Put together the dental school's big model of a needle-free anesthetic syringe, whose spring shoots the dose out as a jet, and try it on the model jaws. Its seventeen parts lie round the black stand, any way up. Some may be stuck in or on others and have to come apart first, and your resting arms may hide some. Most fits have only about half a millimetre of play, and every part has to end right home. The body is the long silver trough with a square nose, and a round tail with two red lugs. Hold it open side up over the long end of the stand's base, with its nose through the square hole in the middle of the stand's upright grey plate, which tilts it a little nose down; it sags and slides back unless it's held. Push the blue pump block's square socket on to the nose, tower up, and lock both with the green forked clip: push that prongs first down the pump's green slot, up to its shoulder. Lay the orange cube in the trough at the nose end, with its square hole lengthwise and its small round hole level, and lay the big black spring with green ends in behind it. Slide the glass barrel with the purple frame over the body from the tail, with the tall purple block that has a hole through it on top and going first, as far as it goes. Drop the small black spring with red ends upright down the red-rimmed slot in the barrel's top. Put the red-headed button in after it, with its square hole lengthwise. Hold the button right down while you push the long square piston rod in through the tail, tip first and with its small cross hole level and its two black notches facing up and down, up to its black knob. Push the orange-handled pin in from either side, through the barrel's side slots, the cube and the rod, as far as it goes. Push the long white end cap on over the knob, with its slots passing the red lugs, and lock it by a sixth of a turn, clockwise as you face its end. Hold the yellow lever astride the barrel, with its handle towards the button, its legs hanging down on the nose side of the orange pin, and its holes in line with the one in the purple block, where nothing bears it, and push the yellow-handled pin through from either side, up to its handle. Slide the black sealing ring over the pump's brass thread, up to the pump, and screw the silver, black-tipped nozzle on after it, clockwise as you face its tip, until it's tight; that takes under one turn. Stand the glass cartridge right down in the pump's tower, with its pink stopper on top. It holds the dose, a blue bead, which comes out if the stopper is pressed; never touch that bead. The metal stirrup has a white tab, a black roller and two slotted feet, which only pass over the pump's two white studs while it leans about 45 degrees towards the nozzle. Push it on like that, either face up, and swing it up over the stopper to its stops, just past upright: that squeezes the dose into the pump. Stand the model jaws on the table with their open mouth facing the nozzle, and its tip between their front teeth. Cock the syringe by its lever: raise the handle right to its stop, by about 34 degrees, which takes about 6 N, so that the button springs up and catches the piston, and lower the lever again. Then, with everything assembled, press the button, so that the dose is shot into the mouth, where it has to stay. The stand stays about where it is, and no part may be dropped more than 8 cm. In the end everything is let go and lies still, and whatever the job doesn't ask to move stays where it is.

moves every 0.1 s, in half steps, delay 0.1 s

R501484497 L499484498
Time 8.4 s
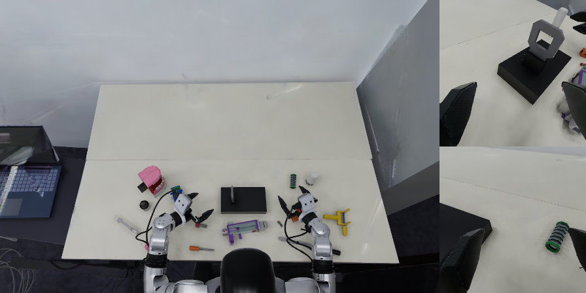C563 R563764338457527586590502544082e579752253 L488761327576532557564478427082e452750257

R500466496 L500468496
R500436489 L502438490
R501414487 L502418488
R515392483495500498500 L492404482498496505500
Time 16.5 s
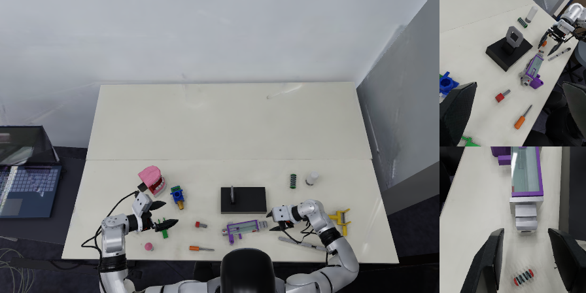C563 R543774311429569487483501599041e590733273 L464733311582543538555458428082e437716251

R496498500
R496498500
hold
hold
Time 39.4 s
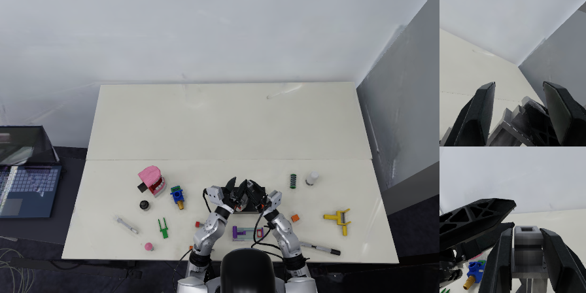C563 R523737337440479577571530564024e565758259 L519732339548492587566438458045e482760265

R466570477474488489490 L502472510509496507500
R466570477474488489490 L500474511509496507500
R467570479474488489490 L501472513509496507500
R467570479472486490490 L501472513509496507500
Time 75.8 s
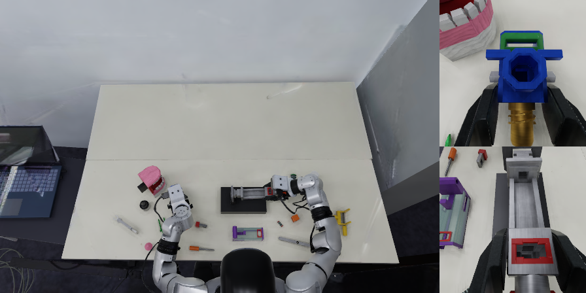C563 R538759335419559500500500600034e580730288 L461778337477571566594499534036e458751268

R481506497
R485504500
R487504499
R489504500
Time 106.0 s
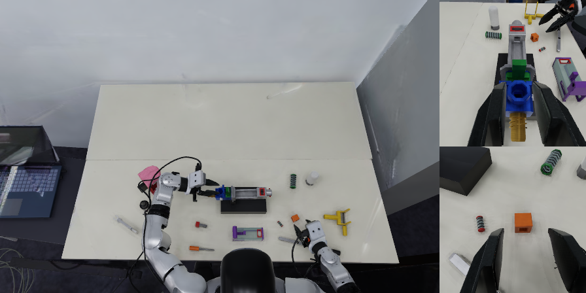C563 R572773312468551580593500537042e595728236 L500748334592538500501498400023e454726288

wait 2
R496512510
R491520521501498502500
R494524518
R498526512
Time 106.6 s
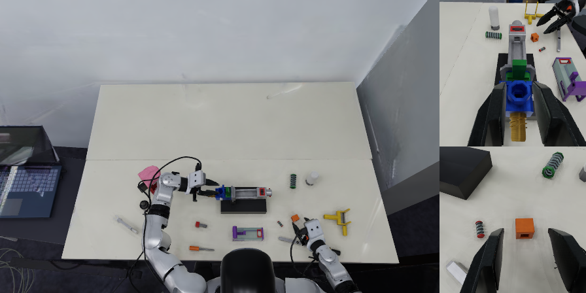C563 R571775315467549581593500538042e594730238 L500748334592538500501498400023e454726288

R498524510
R498522512
R500516506
R499514507
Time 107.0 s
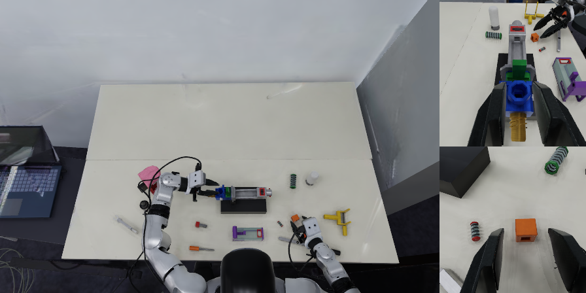C563 R570778317467550580593500538042e594733240 L500748334592538500501498400023e454726288

R498512510
R497514512
R498516512
R500512506
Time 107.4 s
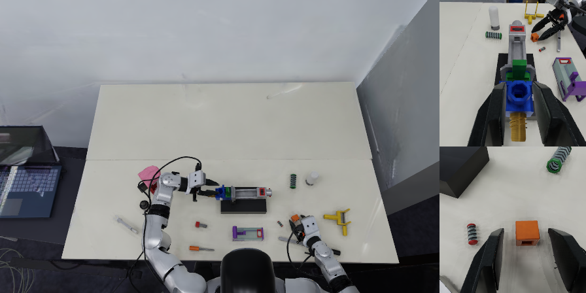C563 R569780319467550580593500538042e593735241 L500748334592538500501498400023e454726288

R501506502
hold
hold
hold
R501502502500500500460
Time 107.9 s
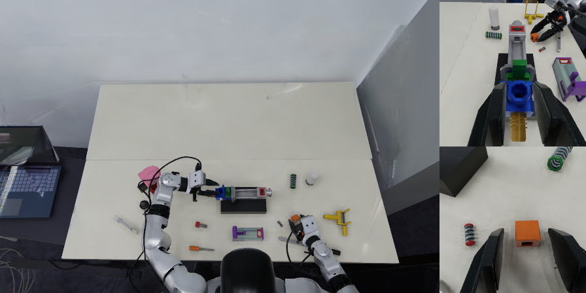C563 R570781319467550580593500538042e593736242 L500748334592538500501498400023e454726288

R501500502500500500460
R501500502500500500473
R500500500500500500479
R501500502500500500479
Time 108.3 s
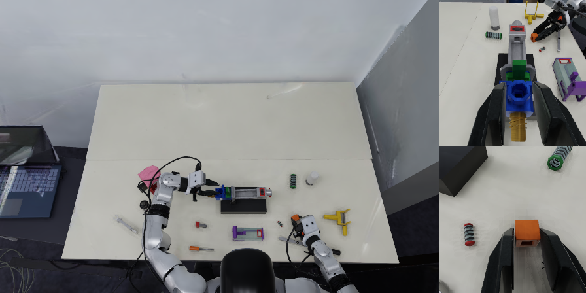C563 R570781319467550580593500538022e593736242 L500748334592538500501498400023e454726288

R501500502500500500479
hold
hold
R499488498
R499478498
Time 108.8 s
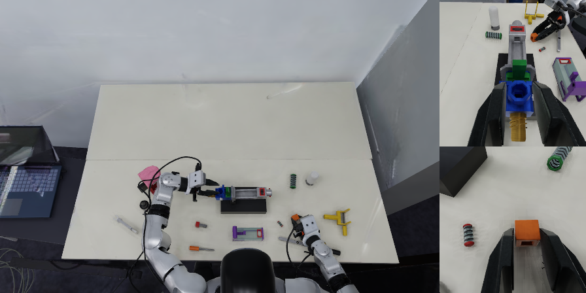C563 R570781319467551580592500538022e593735242 L500748334592538500501498400023e454726288

R497468499
R498464501
R500476500
R501486502
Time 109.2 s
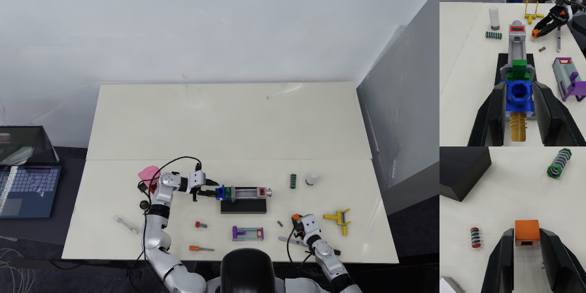C563 R569776318466551579592500539022e594733242 L500748334592538500501498400023e454726288

R501494502
R501496502
R503496501
R503496501
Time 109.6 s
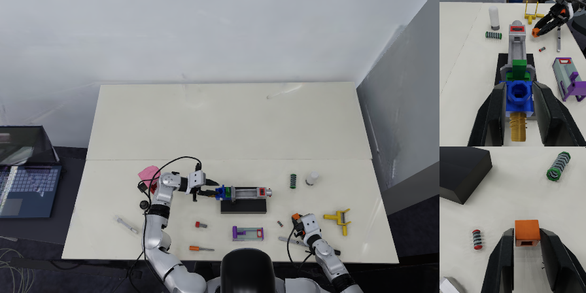C563 R569776318467551579592500539022e594732242 L500748334592538500501498400023e454726288

R501496502
hold
hold
hold
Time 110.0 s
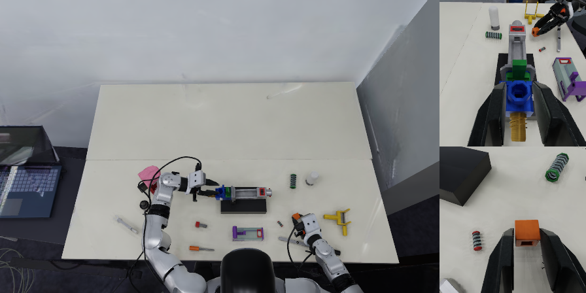C563 R569775319467550580592500538022e595732243 L500748334592538500501498400023e453725287

R489488511500492500490 L501488487497500499500
R480476524500486500490 L500476474
R467454540500472500490 L511476450492508492500
R461438547498462501490 L524484433490512487500
R463412546496450502490 L521514431494508492500
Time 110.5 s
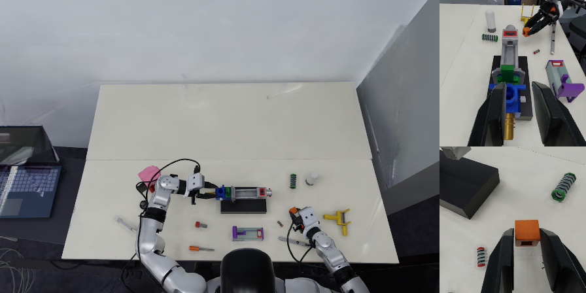C563 R564767325455549575585499552022e596729250 L500745327593536497499495400023e449725283

R468392542495444504490 L510540435500500500500
R452388529495438504490 L508550451506498504500
R433392517494436502490 L509546466508498503500
R400434505493434499490 L510542478506498504500
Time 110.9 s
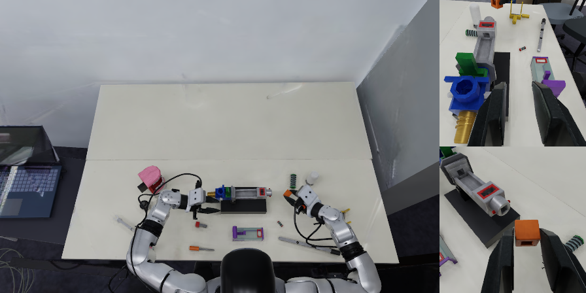C563 R553745333429547552559499581022e596722265 L501752318593536499500496400023e445727276

R382470504492434492490 L506542482
R379514506493438490490 L503526488
R386542507494446485490 L501514493
R405554507497456488490 L502506495
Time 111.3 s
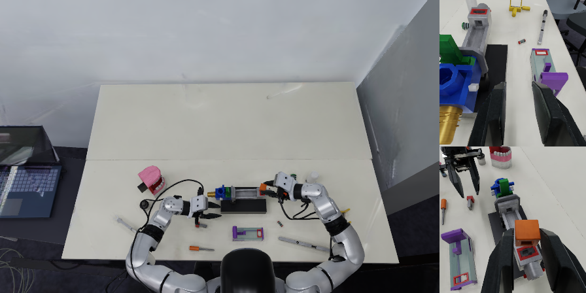C563 R530742333415549518522501598022e588723282 L502757317593538500501497400023e444728274

R418554511500462489490 L500506496
R442550512503474492490 L500506496
R455546512504480494490 L500506496
R478538509505490496490 L501504497
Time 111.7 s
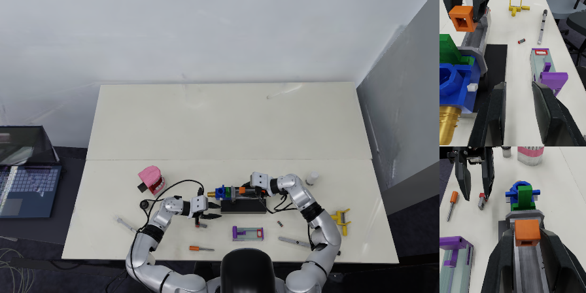C563 R517752334414552501503502600022e578727291 L502757316592538500501497400023e444728274

R486528508506494498490
R497512508506498498490
R495504504
R495498504
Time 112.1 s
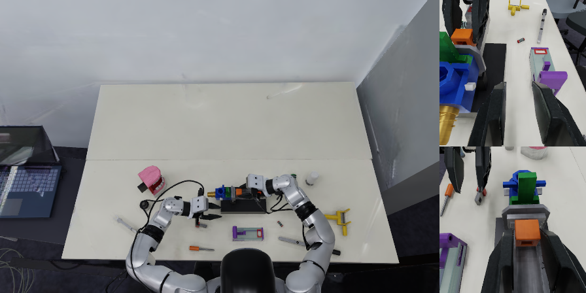C563 R516756334415552500501501600022e575729292 L502758316592538500501497400023e444729274

R494496502
R494496502
R494494502
R497494503
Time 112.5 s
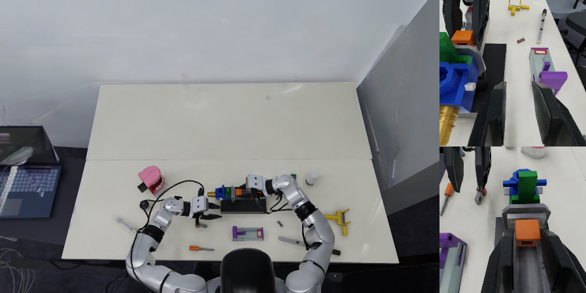C563 R516756334415553500501501600022e575729292 L502757316593538500501497400023e444729274

R497494503
R499496503
hold
hold
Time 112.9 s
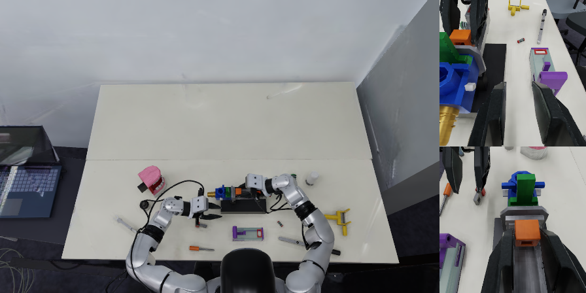C563 R515756335415553501500500600022e575728292 L502757316593538500501497400023e444729274

hold
R500504500
R501508497
R501508497
R504510498
R504510498
R502512499
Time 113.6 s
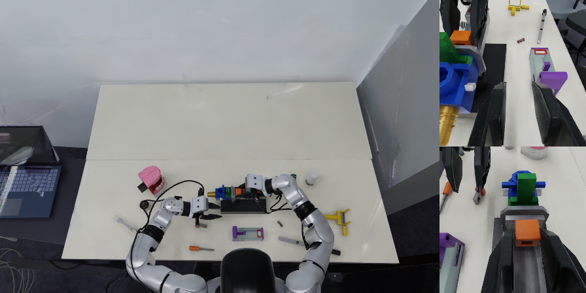C563 R515756335415553501500499600022e574729292 L502757316593538500501497400023e444729274

R501512497
R501510497
R503512497
R503512497
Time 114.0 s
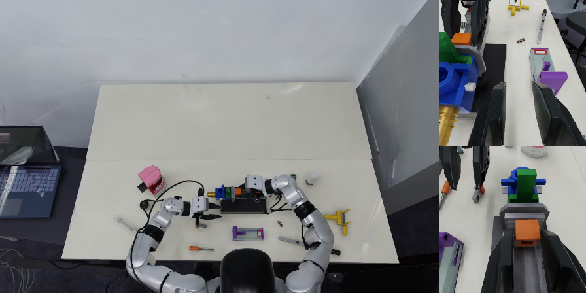C563 R515757335415553500500499600022e574729292 L502757316593538500501497400023e444729274

R503512497
R502508499
R502508499
R502508499
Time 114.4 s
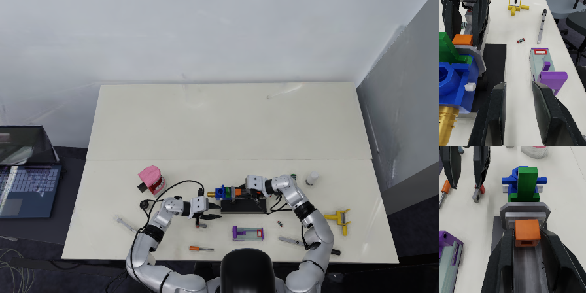C563 R515757334415552500499499600022e574729292 L502757316593538500501497400023e444729274

R500500500500500500490
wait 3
R502498499499500498490
R502496499498502494490
R502498499
R502498499
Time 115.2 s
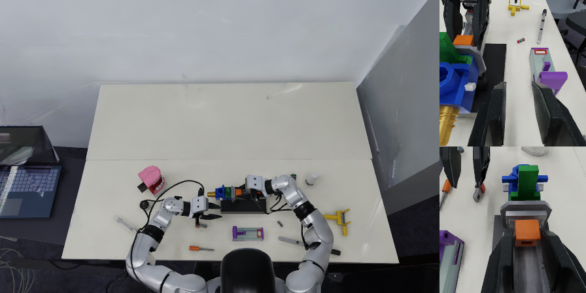C563 R516758334416554500500500600022e574729292 L502757316593538500501497400023e444729274

R500498500
R500500500
R502502499
R502504499
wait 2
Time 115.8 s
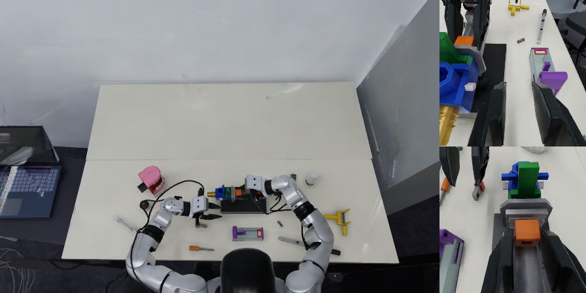C563 R516759334416555500500500600022e574729292 L502757316593538500501497400023e444729274

hold
hold
R496500502
R492498501
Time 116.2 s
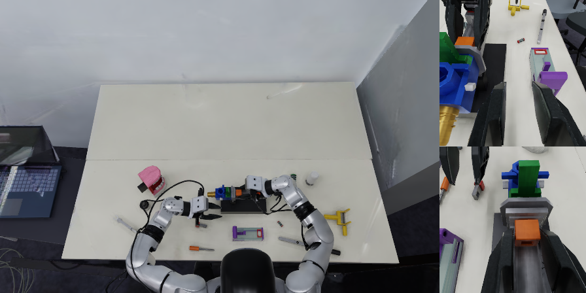C563 R516759334416555500500500600022e574729292 L502757316593538500501497400023e444729274

R494498500
R496498500
R496498500
R496498502
R496498500
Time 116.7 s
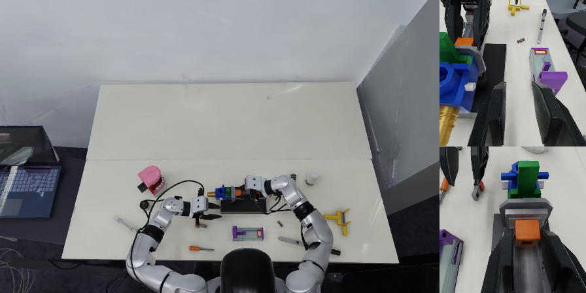C563 R516759334416554500500500600022e574729292 L502757316593538500501497400023e444729274

R496498500
hold
hold
R500500500
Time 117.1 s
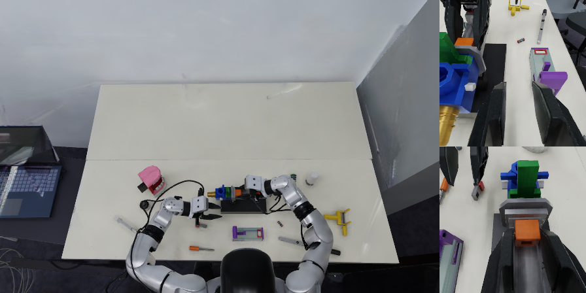C563 R516759334416555500500500600022e574729292 L502757316593538500501497400023e444729274

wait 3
R500500500500500500514
R500500500500500500508
R500500500500500500505
hold
hold
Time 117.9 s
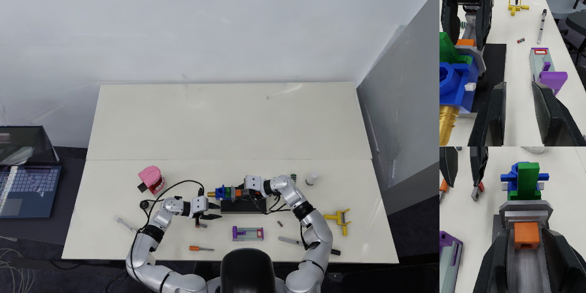C563 R515759335416555501501500600029e574729292 L502757316593538500501497400023e444729274

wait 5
R500482500500500500509
R500466500500500500509
R502446499498504501506
R504434498497506503500
R528436510496528502500
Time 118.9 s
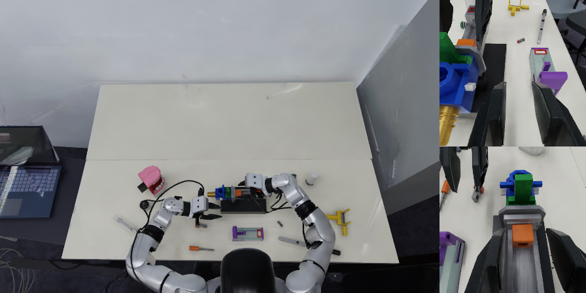C563 R517752335417556502503500600038e577726292 L502757316593538500501497400023e444729274

R552442519494548500500
R573454528492568497500
R582470530488578497500
R589492532488584497500
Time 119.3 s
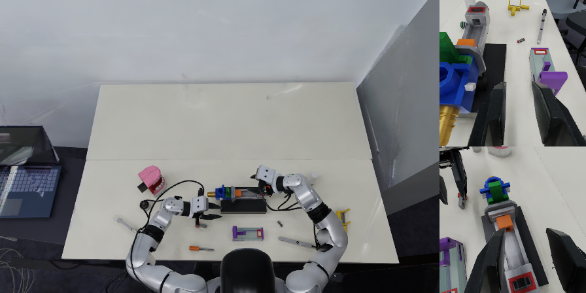C563 R529744340426560531539501592038e583723289 L502757316593538500501497400023e444729274

R595504534490586496500
R598520532491588495500
R605528532491590493500
R609550526491588495500
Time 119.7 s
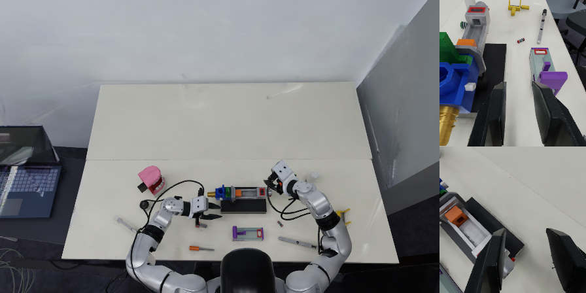C563 R546748347454565560581503558038e584728285 L502757316593538500501497400023e444729274

R613562522492586497500
R608574515494578496500
R593578510494570496500
R571572505497558497500
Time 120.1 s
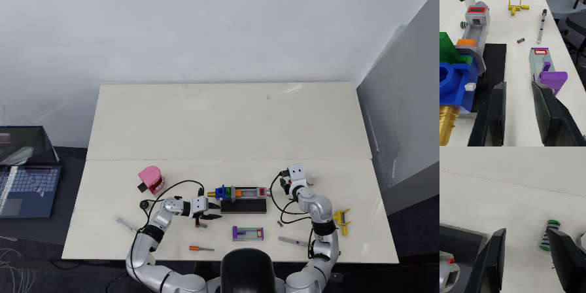C563 R563761349487569571599503515038e580738282 L502757316593538500501497400023e444729274

R554568503498552496500e481536480
R539554499498540494500
R522546500498530496500
R507530497497514497500
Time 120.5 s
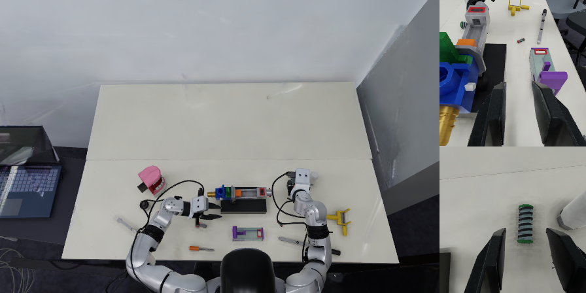C563 R570770350507570571599502489038e577744279 L502757316593538500501497400023e444729274

R506516498498506496500
R503508497
R501504497
R500506496
